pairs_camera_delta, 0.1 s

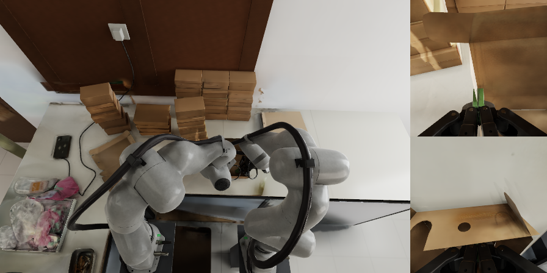R 190 199 1301, -47 51 72, -1 82 -58, 0. L 59 95 1275, -4 -32 95, 100 2 5, 3. Camera 1235, 2 -51 -86

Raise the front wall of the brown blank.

R: position x=+5 y=+2 z=+9 rotation rx=+0.2 ry=+1.0 rz=+0.4 grip=-1 | L: position x=+1 y=+5 z=-2 rotation rx=+4.8 ry=-0.1 rz=-0.4 grip=-3
